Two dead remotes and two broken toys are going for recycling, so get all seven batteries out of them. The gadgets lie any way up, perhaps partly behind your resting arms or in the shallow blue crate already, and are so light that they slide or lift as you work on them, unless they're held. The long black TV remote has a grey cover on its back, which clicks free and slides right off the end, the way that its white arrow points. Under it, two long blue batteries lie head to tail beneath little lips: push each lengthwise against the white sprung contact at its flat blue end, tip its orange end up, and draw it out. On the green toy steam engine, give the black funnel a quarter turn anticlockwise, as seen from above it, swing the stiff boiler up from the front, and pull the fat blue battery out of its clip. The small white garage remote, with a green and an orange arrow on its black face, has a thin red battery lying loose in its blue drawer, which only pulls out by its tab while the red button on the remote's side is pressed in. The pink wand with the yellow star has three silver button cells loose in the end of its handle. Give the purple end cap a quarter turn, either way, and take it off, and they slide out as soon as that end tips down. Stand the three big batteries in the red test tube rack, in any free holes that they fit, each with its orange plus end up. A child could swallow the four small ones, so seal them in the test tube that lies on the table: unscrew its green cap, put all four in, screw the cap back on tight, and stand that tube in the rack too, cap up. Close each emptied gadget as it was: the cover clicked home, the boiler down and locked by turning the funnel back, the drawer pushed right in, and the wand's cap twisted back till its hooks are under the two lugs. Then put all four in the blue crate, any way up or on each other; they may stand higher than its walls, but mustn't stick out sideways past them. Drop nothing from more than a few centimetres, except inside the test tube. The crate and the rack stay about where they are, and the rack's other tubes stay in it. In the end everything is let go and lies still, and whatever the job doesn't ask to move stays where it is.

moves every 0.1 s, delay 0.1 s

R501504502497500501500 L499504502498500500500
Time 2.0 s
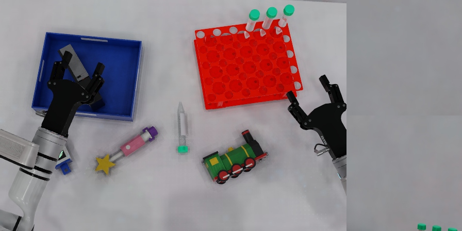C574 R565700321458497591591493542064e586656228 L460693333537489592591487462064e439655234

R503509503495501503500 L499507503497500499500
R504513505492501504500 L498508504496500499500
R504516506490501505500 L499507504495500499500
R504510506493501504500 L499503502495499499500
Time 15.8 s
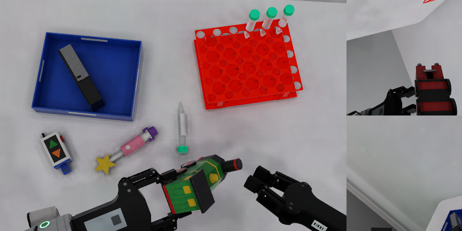C574 R529657272419519556549573547030e598606264 L505651266593503537466467588048e420605263

R486506508499500502500
R484505509
R484505509
R488503507
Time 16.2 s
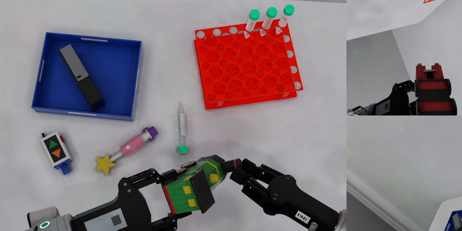C574 R523659276419518556548575546030e594607265 L505651266593503537466468588048e420605263

R492501504
R496501502500500501470
R498500501500500501470
R499500500500500500482
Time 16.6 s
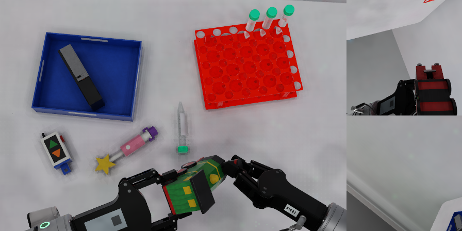C574 R522660277419517556548575546016e592608266 L505651266593503537466468588048e420605263

R499500499500500500485
R499500500500500501485
R499499500500500501485
R499499499501499500490 L499499501499501499490
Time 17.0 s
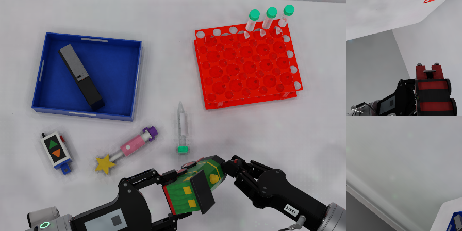C574 R521660278419517556548575546016e592608266 L505651266593503537466467588048e420604263

R499499499503498500490 L499499502497503499490
R499499499508494501490 L498498506493506499490
R499499499511492502490 L498497508490508499490
R499499499513490502490 L498497510489510500490
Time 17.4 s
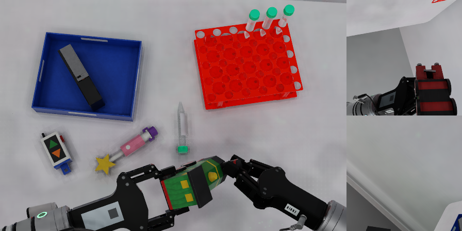C574 R521659277415511552544570556016e592609266 L504651268595504530471479593048e422600265

R499499499514489502490 L498497511488511499490
R500499499515489502490 L498498511489512499490
R499499498515490502490 L499499511488512499490
R499500498515490502490 L500499511488511499490
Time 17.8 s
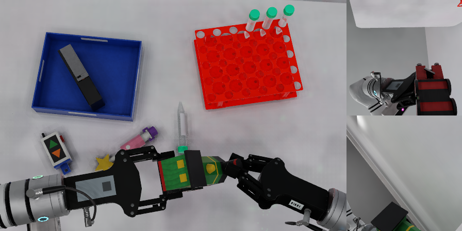C574 R521659277408500540532558575016e592613265 L503650273599507514486500599048e427594267

R499500499515489502490 L500500511488511499490
R499500499515489502490e504510495 L500501511487511498490
R500500499515490502490e505510495 L501501511488511498490
R500500498514491502490 L502502510488510498490
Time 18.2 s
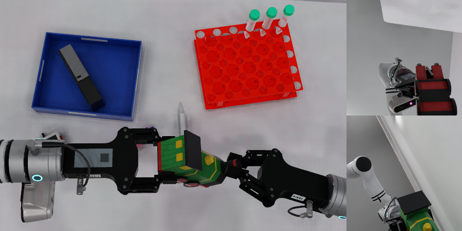C574 R521658277403490524518541590016e592617264 L502650278600506498501520598048e431596268

R500500499513491501490 L502503509489509498490
R500501500509494501490 L502502507492506499490
R500501501506496501490 L502502504496504499490
R500500501502498498490 L501500502498503501490
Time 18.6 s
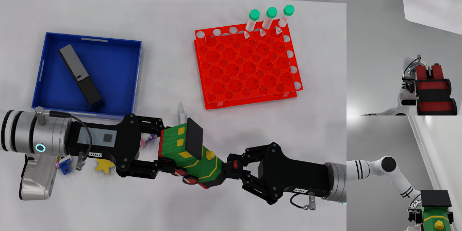C574 R521659276402486513509529595016e593618263 L503651281599504488511531594048e434601269

R501498500501498496490e507486502 L500499501499502503490
R503495501500497491490e507470506 L499497501501503509490
R506493503499496487490 L498497502502504513490
R507489505499495485490 L499494503503505516490
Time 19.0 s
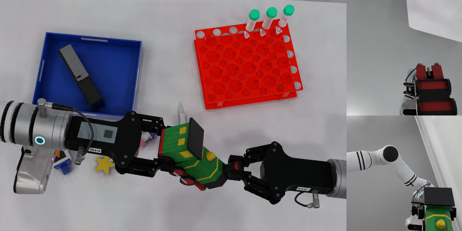C574 R522658276400498509508529595016e593609265 L502651281598514483511533594048e436595269

R507489505499495484490 L499494503503505517490
R506487506500495483490 L499493504504506517490
R505487506500495483490 L499494504504506517490
R504487506500495484490 L499494503504505516490
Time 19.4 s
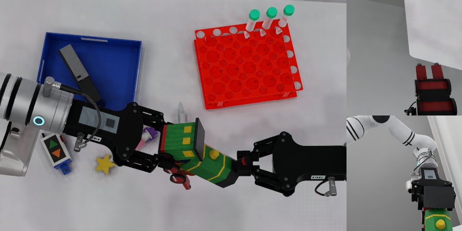C574 R524654277402522501508531595016e589590267 L502649281590537477511532594048e443580268

R503489505500496487490 L499495503503505514490
R502491505500497490490 L500496503503504511490
R502492505500497490490 L500497502503503510490
R501491504500497490490 L500497502502503510490
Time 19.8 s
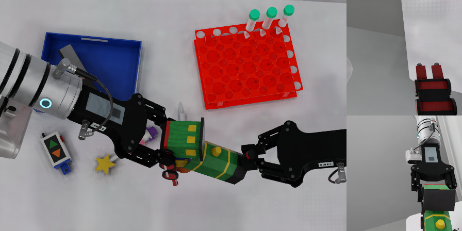C574 R526651278408538495508531595016e583575265 L502647282581552473510532594048e450572266

R501491504500497491490 L500497502502504510490
R500493503501498493490 L500498502502503508490
R500495503501498495490 L500499501502502506490
R500496503500499498514 L500499501501501503490
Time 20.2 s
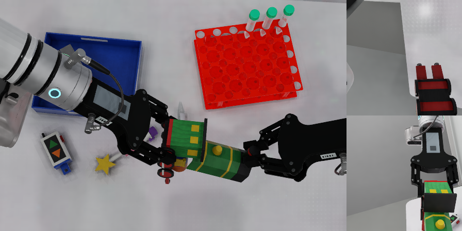C574 R526649278413548492508531595016e579569263 L502646282574561471511531594048e455568264

R500497503501500500514
R499498502501500500512
hold
hold
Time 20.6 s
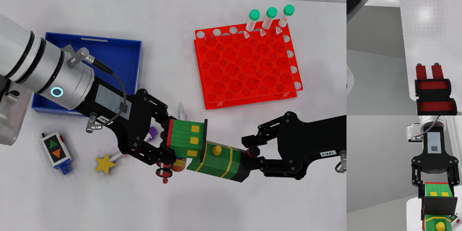C574 R526648278413548491507530595029e578567263 L502646282573562471511531594048e455567263

R501501502
hold
hold
hold
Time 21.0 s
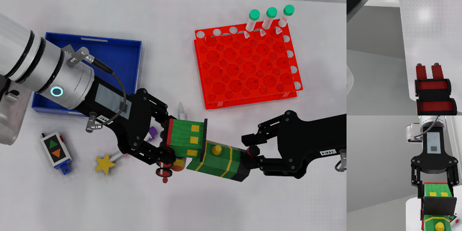C574 R526649279413549492508530595029e578567263 L502646282573562471511531595048e455567263

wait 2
R505498500
R509495501
R520488501
R528483502
R522499508512499508506 L484511496506499489490
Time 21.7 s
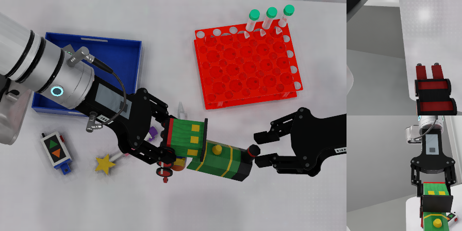C574 R533645279413549491508530595029e582570263 L502646282573562471511531595048e452569264

R511517511524497516506 L468521491512498478490
R494535508523498517500 L466525492513495477490
R479542506521499515500 L478519496515496477490
R469544502522499515500 L491516500518497476490
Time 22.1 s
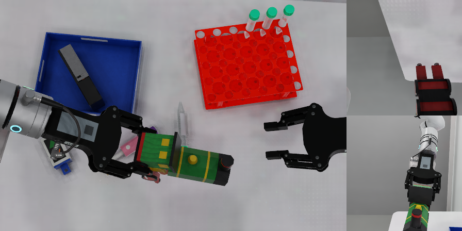C574 R531655284405530502500494600034e591586265 L492653280590540483517503598048e438580266

R466542500523499516500 L496517501521498475490
R470529497521500516500 L506515502522499476490
R474517495519501516500 L512514503522500477490
R483505496513501511500 L513509502515500483490
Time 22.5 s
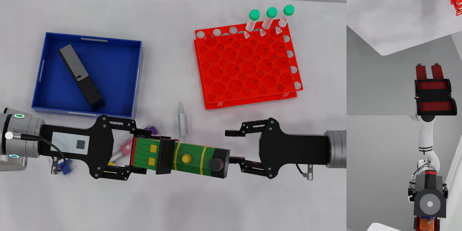C574 R519667284401507508504462592034e592609266 L494658282599511492511464592048e427600267

R489500496507501507500 L509507500508500489490
R495496499504501504500 L505502499504500495490
R498499499 L502501499
R500498500
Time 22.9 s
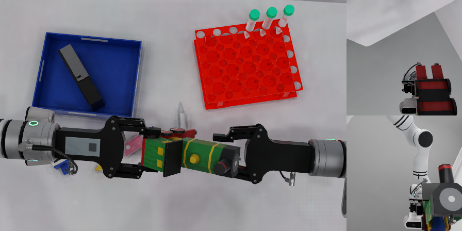C574 R517667283400501509508456590034e591617264 L496660282600502493507456590048e426612265

hold
hold
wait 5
R497500500
R494500501
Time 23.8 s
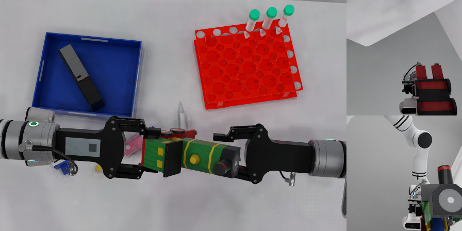C574 R517667283400500509508456590034e591616264 L496660282600503493507456590048e426612265

R487500501500500499500
R482499501500500498500
R479499501
R480499502
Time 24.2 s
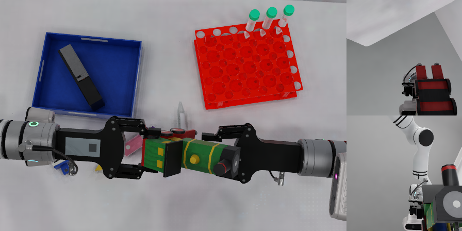C574 R510667284400502509508456589034e588615266 L496660282600503493507456590048e426612265

R485500501
R490501501
R495501500500500500465
R497501500500500500465
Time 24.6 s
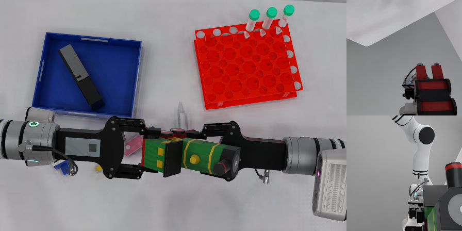C574 R506667284400502509507456589024e586614267 L496660282600503493507456590048e426612265

R499500500500500500476
R499500500500500499476
R499501500500500499476
R502499499
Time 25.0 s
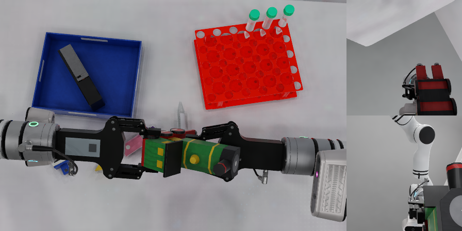C574 R506667284400502509507456589024e586613267 L496660282600503493507456590048e426612265

R504497498
R510495497
R515493495
R519498497
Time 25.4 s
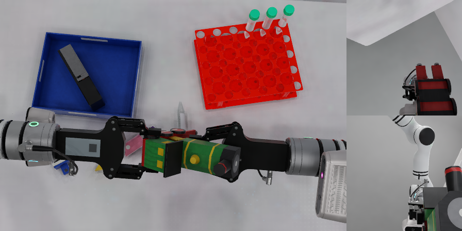C574 R509665283400502509507456589024e588613267 L496660282600502493507456590048e426612265

R521505501
R521510502
R518510501
R513508500
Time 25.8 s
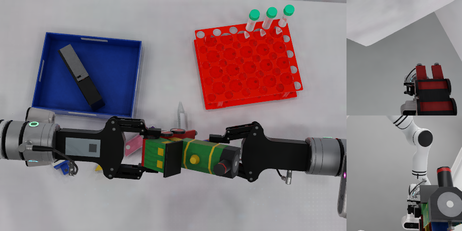C574 R517667284400502509507456589024e591615265 L496660282600502493507456590048e426612265

R510506500
R509505500
R508505500
R507505500
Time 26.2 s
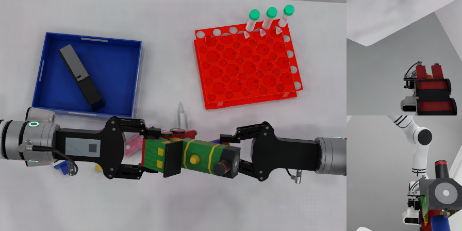C574 R520669285400502509507455589024e593618263 L496660282600502493507456590048e426612265

R506504499
R506504499
R507504500
R504504499
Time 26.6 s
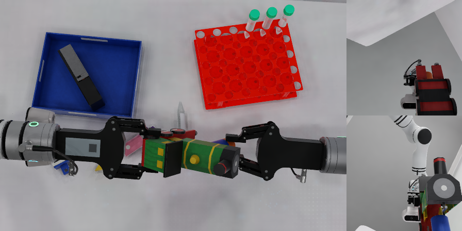C574 R522670285400502509507456589024e593620262 L496660282600502493507456590048e426612265

R502502498
R501501498
hold
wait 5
R501502503494501500490
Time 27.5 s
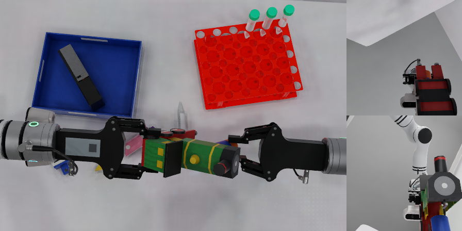C574 R523670285400502509507456589024e594620262 L496660282600503493507456590048e426612265

R503504505488503499490
R507509512475507498490
R509513517464510497490
R511515521459513498490
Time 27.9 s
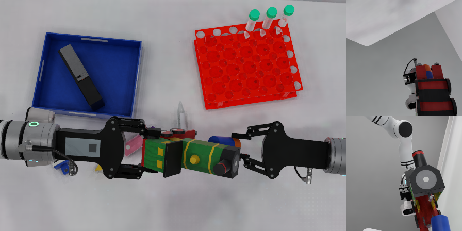C574 R525674288402509516515490598024e595619262 L496660282600503493507456590048e426612265

R513515523456516500490
R513516524455518501490
R513516523456519502490
R513516523457521504490
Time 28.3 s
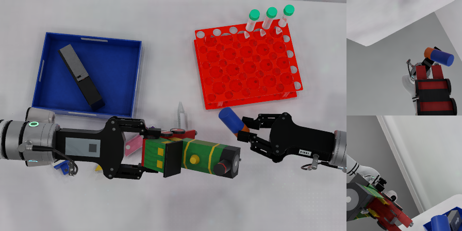C574 R531681297407522530537553576024e595614263 L496660282600503493507456590048e426612265

R514516524457522505490
R514515524459524507490
R513515524461525508490
R513516523461527511490
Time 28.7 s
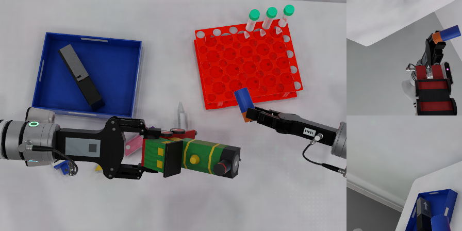C574 R537688306417536542545588514024e595609265 L496660282600503493507456590048e426612265

R513514525462528512490
R513515524464529513490
R512514524466530513490
R512515522467532515490
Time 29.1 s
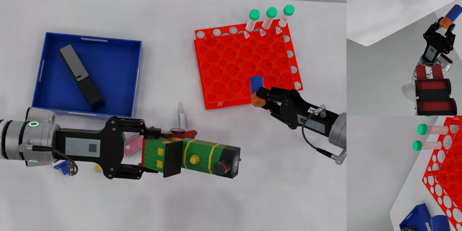C574 R543695315429547553519584449024e594605266 L496660282600503493507456590048e426612265

R512514523469533516490
R512515521470534518490
R511515521472535518490
R510515518476534517490
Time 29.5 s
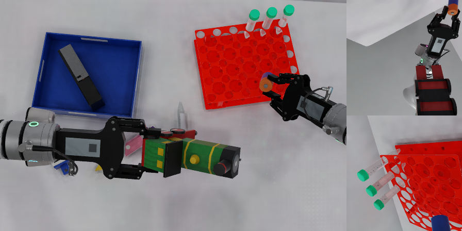C574 R548702324445557561465551421024e592602267 L496660282600503493507456590048e426612265

R508513516479532517490
R505510510485523513490
R502506506491514508490
R500502503496507504490
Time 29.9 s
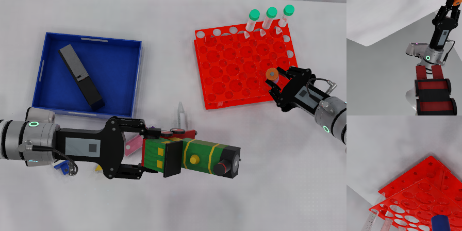C574 R552706328456562565432525431024e591602267 L496660282600503493507456590048e426612265

R498500502
R498499501
R498499501
R498499501
